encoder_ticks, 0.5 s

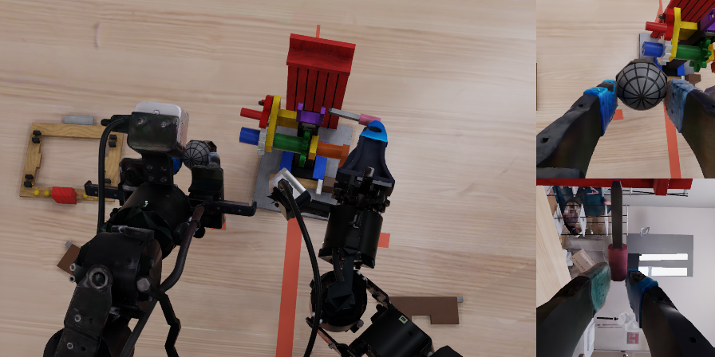R joints 13 12 -54 67 -74 -25 -56, 369 -81 175, 99 -15 0, 0 2 100, 11. L joints 7 -13 11 128 -13 17 66, 297 106 226, 74 -15 -65, -7 -99 15, 32. Camera 45 9 909, 33 3 -94, 9 -100 0
2194,2182,1436,2806,1207,1769,1409,11,2127,1902,2178,3506,1903,2239,2800,32

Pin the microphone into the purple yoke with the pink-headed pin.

2194,2182,1436,2806,1207,1769,1409,0,2063,1790,2146,3471,1759,2037,2759,0
